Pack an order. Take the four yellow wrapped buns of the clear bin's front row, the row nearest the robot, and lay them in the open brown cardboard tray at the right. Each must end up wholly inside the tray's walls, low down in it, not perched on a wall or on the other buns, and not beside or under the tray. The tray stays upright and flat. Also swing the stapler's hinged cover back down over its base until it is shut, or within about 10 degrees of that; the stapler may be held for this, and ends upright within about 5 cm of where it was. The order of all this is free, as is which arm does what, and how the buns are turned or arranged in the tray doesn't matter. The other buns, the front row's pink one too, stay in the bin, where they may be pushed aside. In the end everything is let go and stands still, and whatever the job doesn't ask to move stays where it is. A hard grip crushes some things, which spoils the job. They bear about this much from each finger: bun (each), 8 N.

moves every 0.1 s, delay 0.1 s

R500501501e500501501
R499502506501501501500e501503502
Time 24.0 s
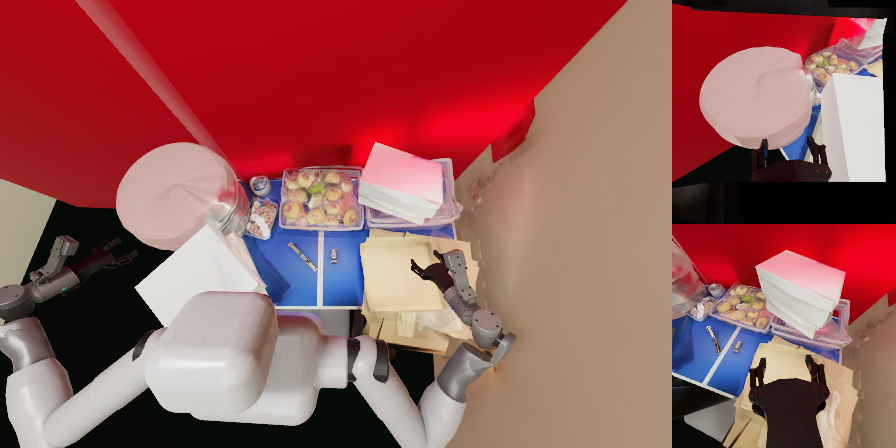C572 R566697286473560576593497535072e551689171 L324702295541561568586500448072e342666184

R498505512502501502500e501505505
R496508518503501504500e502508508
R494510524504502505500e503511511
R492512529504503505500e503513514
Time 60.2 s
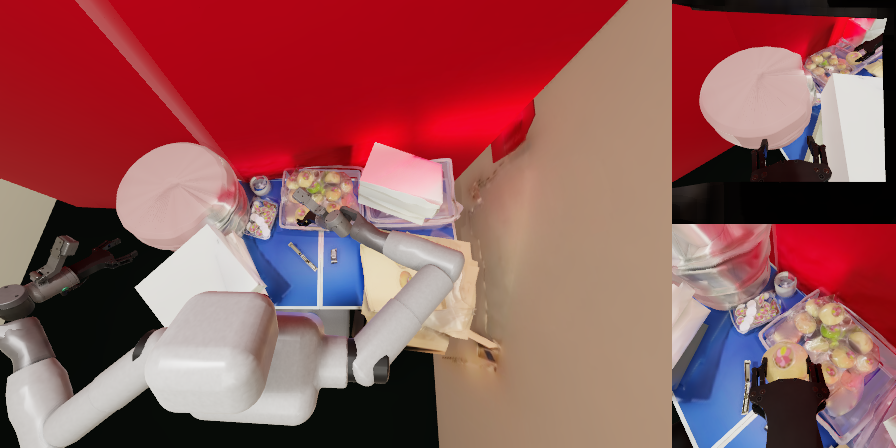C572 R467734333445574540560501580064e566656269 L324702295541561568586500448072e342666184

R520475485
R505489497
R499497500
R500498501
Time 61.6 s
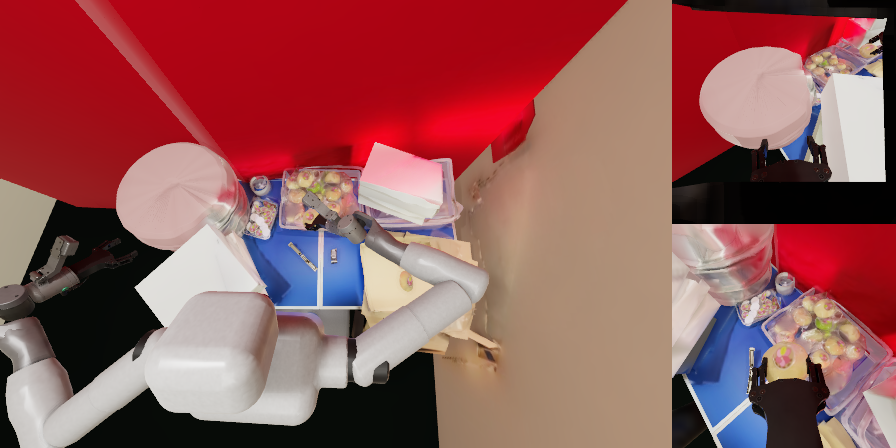C572 R475729330445572542560499580064e575653257 L324702295541561568586500448072e342666184

R560529502501509499500e518503467
R574537493501511499500e520503457
R584542481501511499500e520502448
R586545465500510499500e517501442
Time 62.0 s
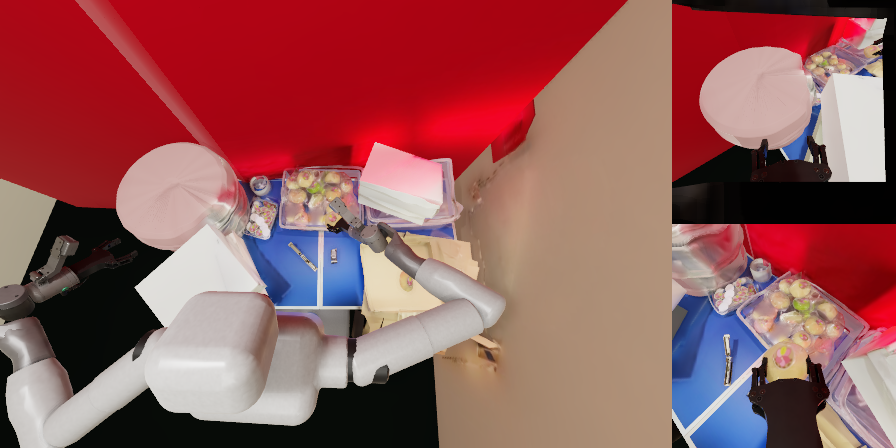C572 R498740329451571551569496573064e580653245 L324702295541561568586500448072e342666184

R584545450499510499500e513499438
R575543436497508499500e507498437
R563539426496507499500e501496438
R550533422496506500500e496494443
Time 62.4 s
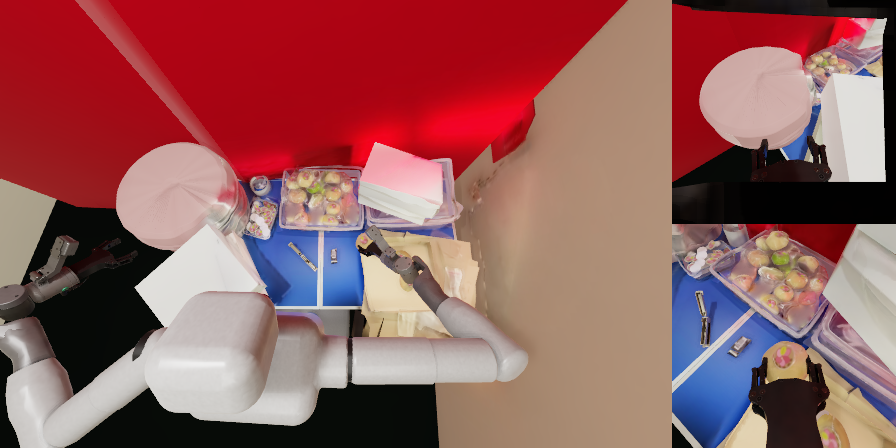C572 R530756308457571556576495565064e585653220 L324702295541561568586500448072e342666184

R534527424496504501500e493494449
R522518436497503502500e491495458
R513512450497502502500e492495469
R508507469e494497482
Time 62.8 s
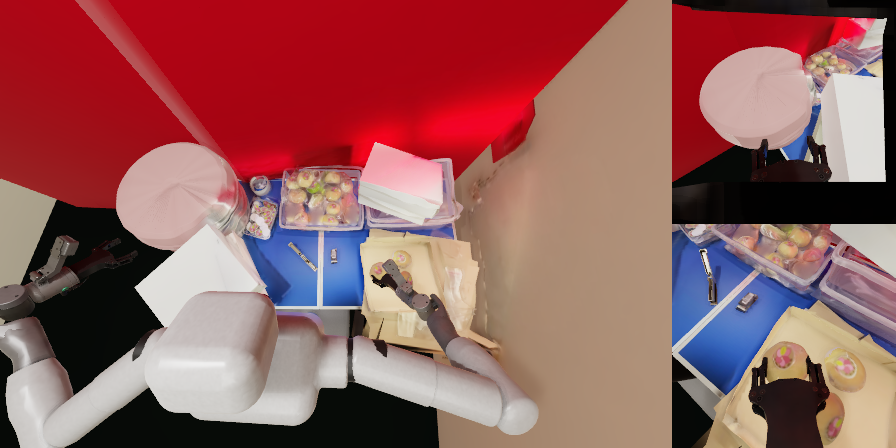C572 R542765280458573554578499562064e583651201 L324702295541561568586500448072e342666184

R504503487e498499493
R502502496
R501501499
R501501499
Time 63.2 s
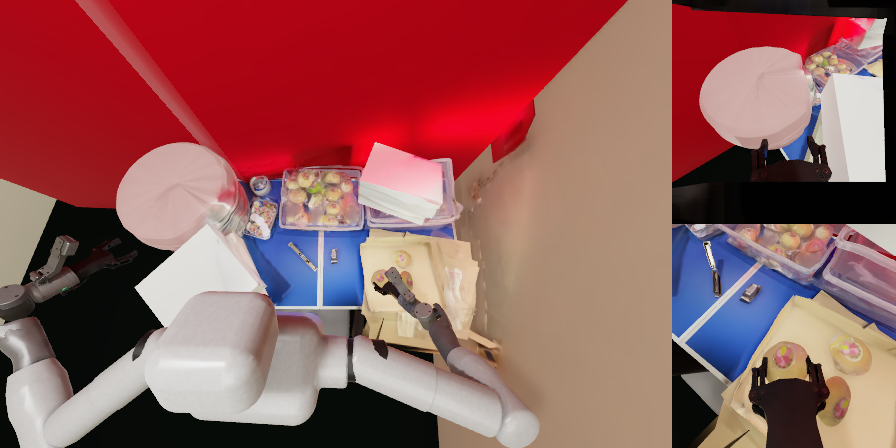C572 R543766275458573554579500561064e582650198 L324702295541561568586500448072e342666184

hold
R501501499
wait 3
R500507500
R500513500
R499514500
R500510501e506499527
R500506499500500500509e504498518
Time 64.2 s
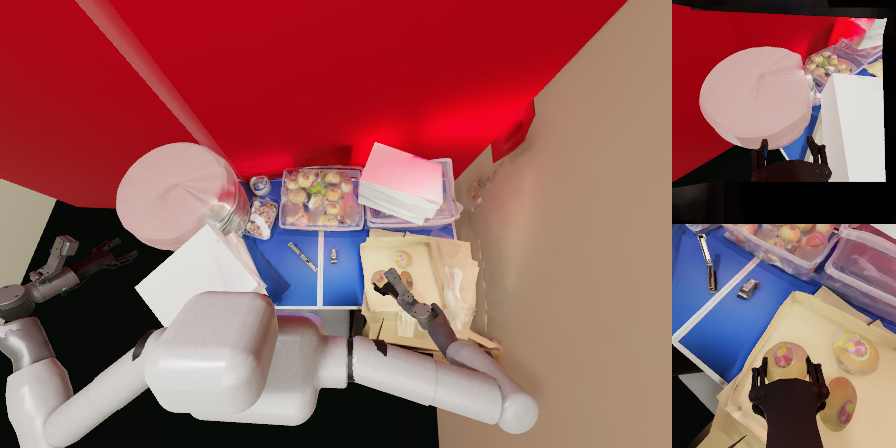C572 R543770275458573554579500561064e583651203 L324702295541561568586500448072e342666184

R500504497499500500509
R501502498499500500506
hold
hold
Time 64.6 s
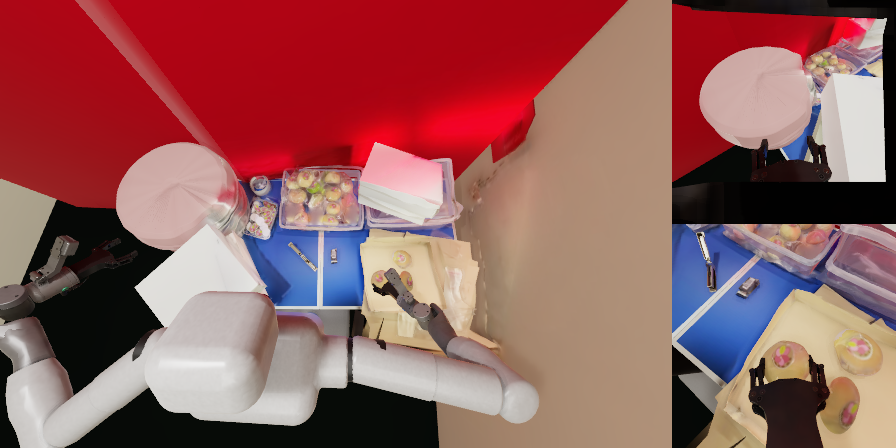C572 R543771275458573554579500561072e583650205 L324702295541561568586500448072e342666184

hold
R500476500
R500452500
R489447521503502500500
R476457535e497490495
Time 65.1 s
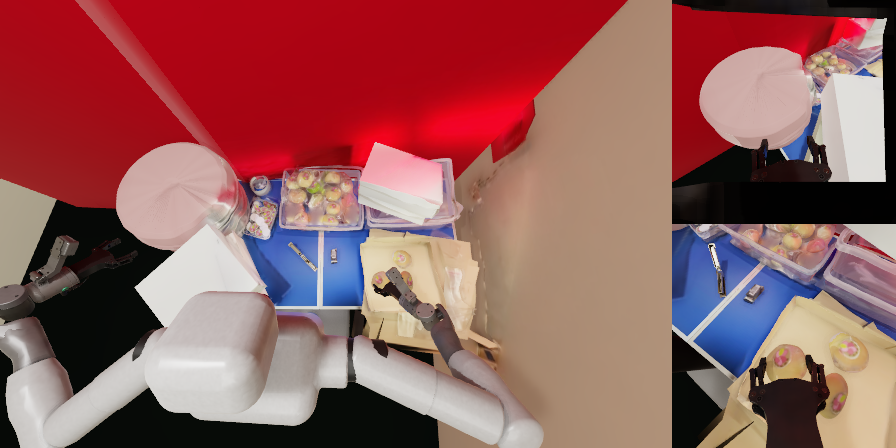C572 R542759276459574553579501561072e580647195 L324702295541561568586500448072e342666184

R467461539e503496509
R466464536
R467463538
R467461541
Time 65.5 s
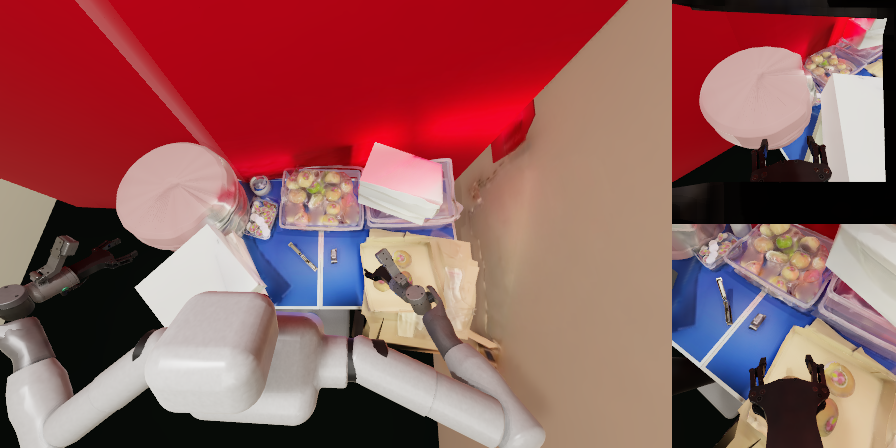C572 R530744291459574553580501560072e581646197 L324702295541561568586500448072e342666184

R466461540
R466461540
R479475524
R492489509
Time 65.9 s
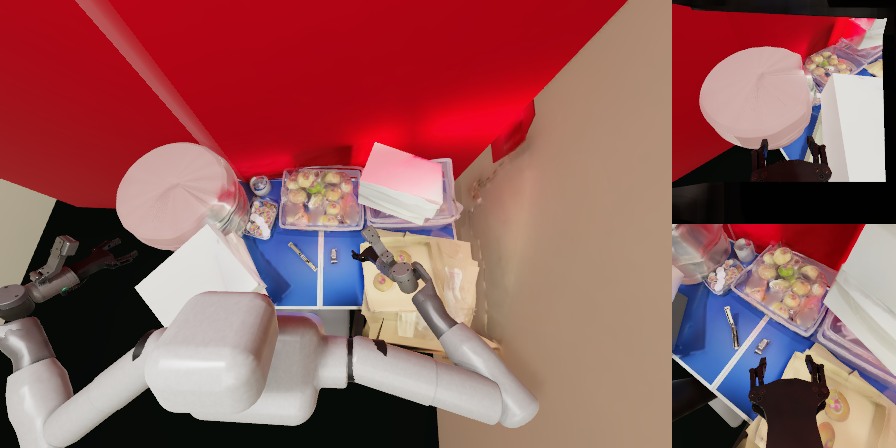C572 R518731304458573554579500561072e583650204 L324702295541561568586500448072e342666184

R500498501
R500498501
R500498501
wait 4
R499500502e501500503
R497501509500502501500e502501510
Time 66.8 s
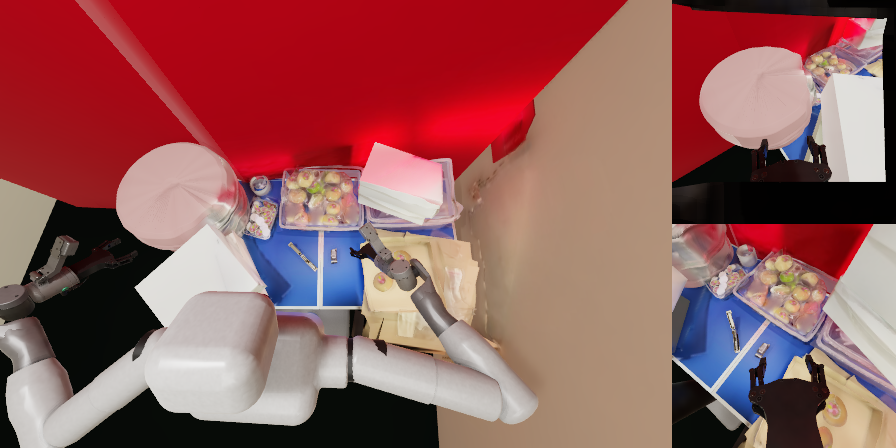C572 R518731305458573554579500561072e584650206 L324702295541561568586500448072e342666184

R494503518501504503500e504503520
R492504526501505504500e504504530
R490507532500506505500e504506538
R487509539501508505500e501508546
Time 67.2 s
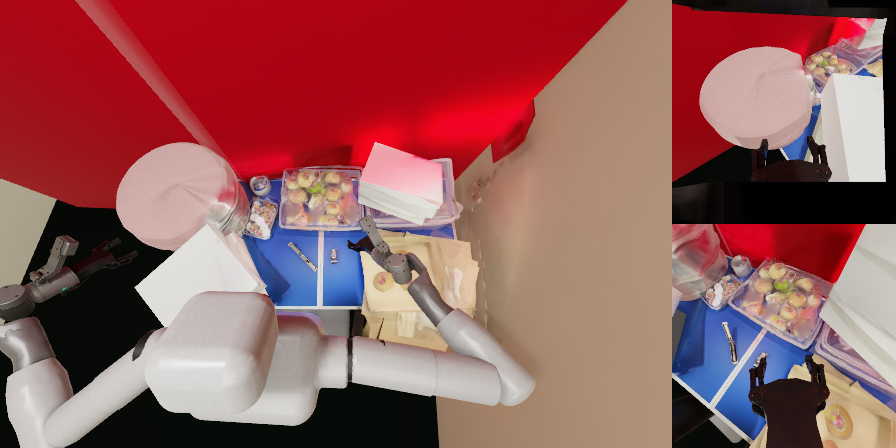C572 R515732315459570558584504554072e585652217 L324702295541561568586500448072e342666184

R486513542500511505500e498510552
R484517543498513505500e493510557
R483520544497514504500e488510560
R481524541496515502500e482512561
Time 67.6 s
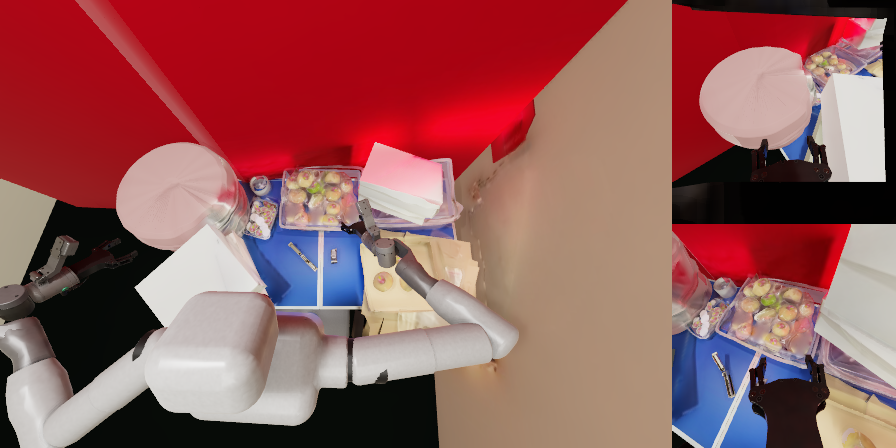C572 R510737331465568564592511539072e583655236 L324702295541561568586500448072e342666184

R480528536494516501500e475513560
R477531528492517500500e470513558
R478533521491517498500e465513554
R476533512491516497500e461513549
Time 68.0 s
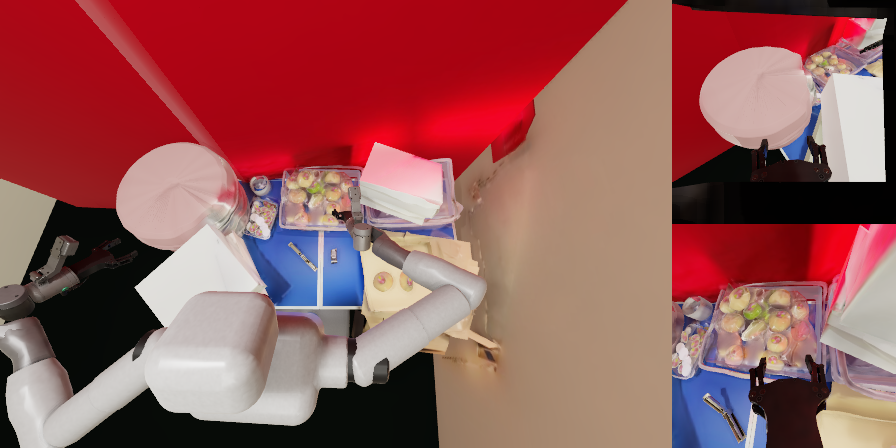C572 R502749346483575564599514509072e571660262 L324702295541561568586500448072e342666184

R477532504490515495500e459512543
R477529496490514495500e459511537
R478524492491513495500e461509530
R481521488491510494500e465508524
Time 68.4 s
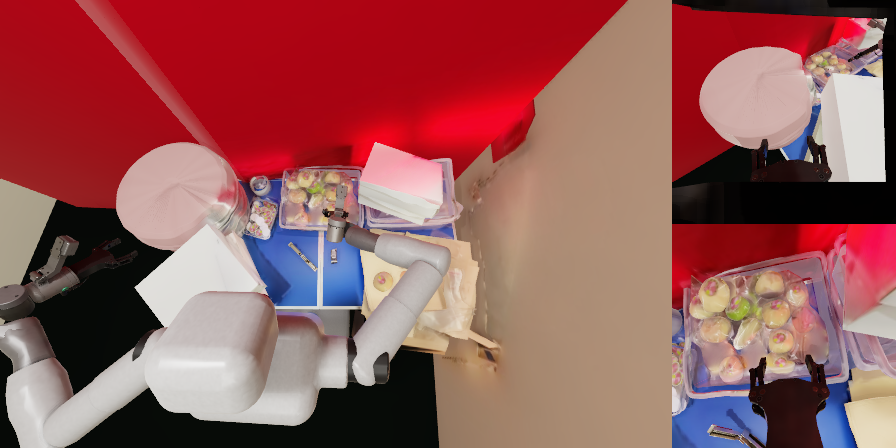C572 R495759346500583555599508487072e557664276 L324702295541561568586500448072e342666184

R484516487493508495500e470507518
R488512489495506497500e478505512
R493508493496503498500e486503507
R498504497e494502503
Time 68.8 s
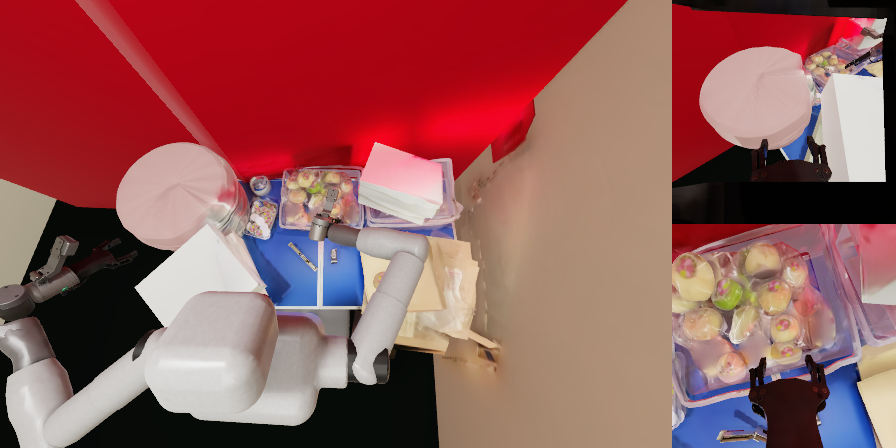C572 R489765342510588546597501476072e546666283 L324702295541561568586500448072e342666184

R500502499
R500502499
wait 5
R501506501501500500500
R502512502
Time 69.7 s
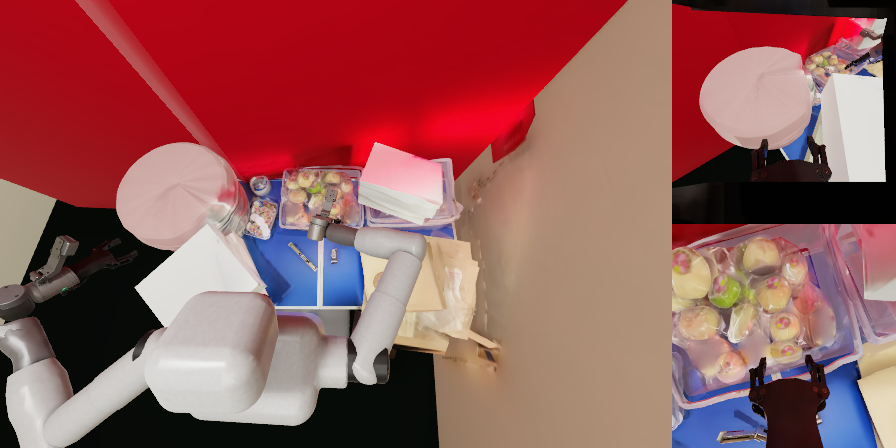C572 R489766341511588546597500475072e545667283 L324702295541561568586500448072e342666184

R502515502501500499500
R502515502e500521494
R501515502501500500500e502523492
R503517500501502501500
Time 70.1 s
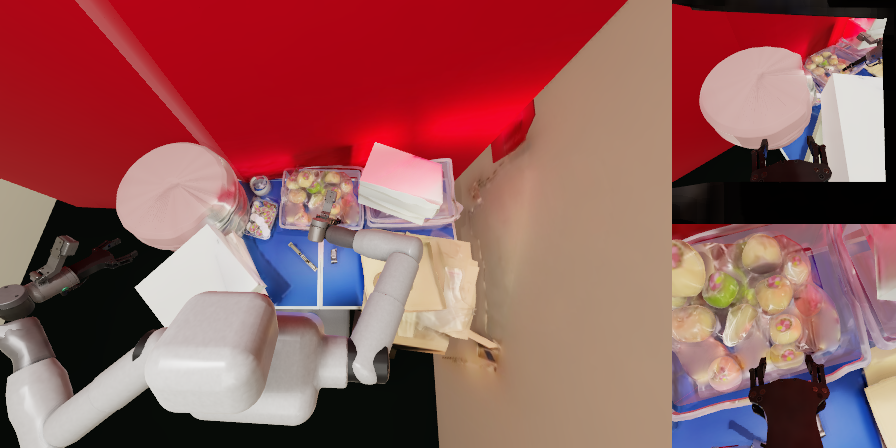C572 R489771343512587547597499476072e544672282 L324702295541561568586500448072e342666184

R503515503
R501511503
R502511503
R502513505e497513496
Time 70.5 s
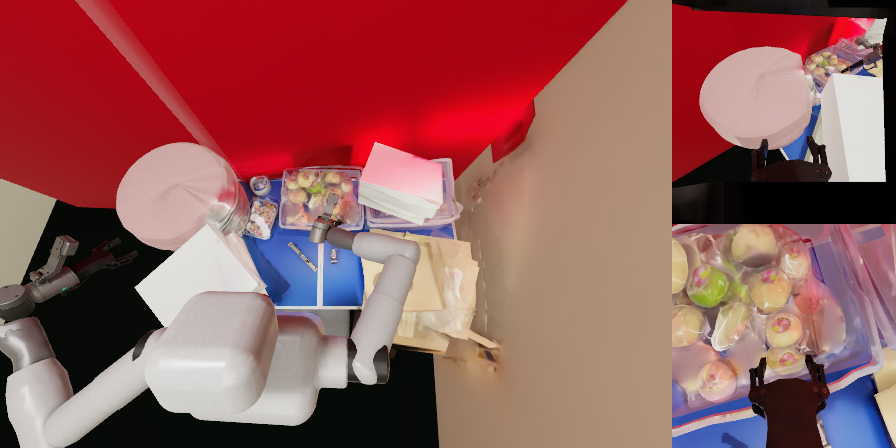C572 R490777344512587548597500475072e543677281 L324702295541561568586500448072e342666184

R501511503e498513495
R499505500500500500485
R499500500500500500485
R500499501500500500490
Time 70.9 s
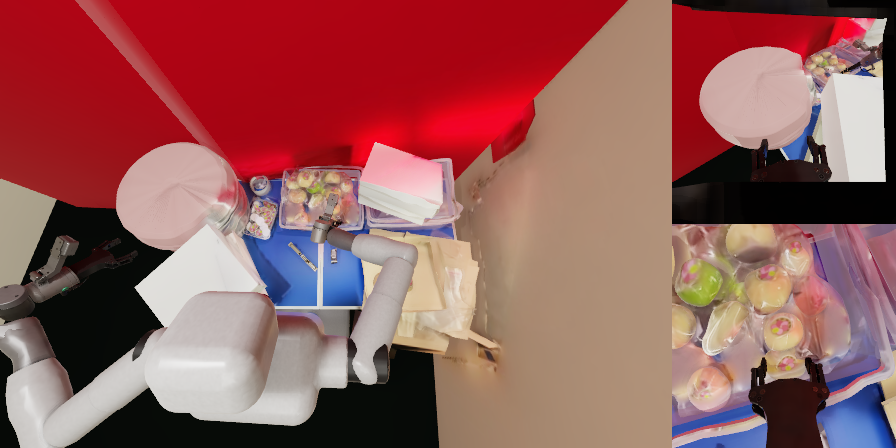C572 R490780345513587548597500475064e543680280 L324702295541561568586500448072e342666184

hold
hold
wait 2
R500489500
R500478499
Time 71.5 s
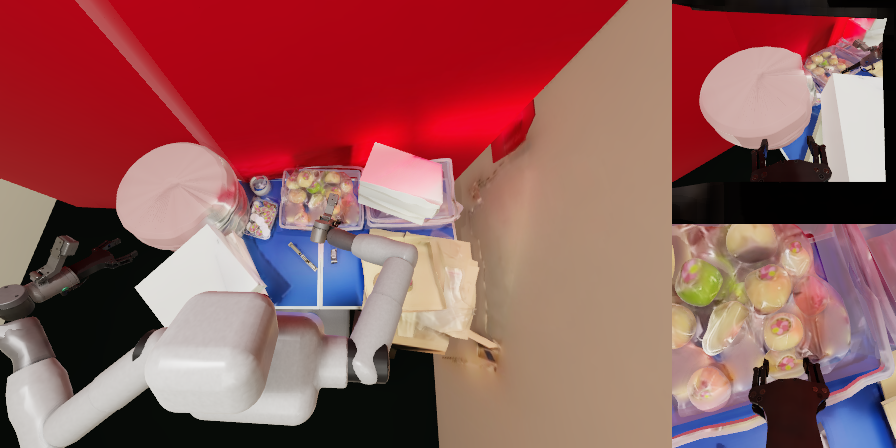C572 R490779344513587548597499475059e543679280 L324702295541561568586500448072e342666184

R499460498
R499449496
R513452486
R529460475
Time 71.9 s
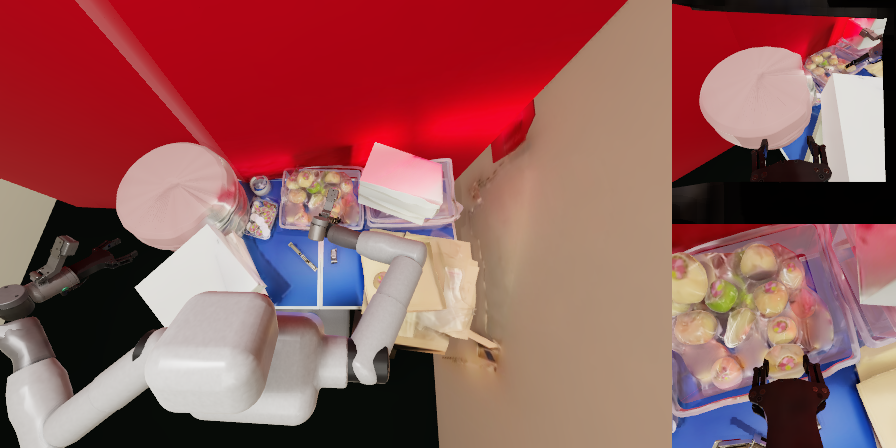C572 R491764342513587548597499475059e549672279 L324702295541561568586500448072e342666184

R538465469
R537464469
R536465469
R536465469
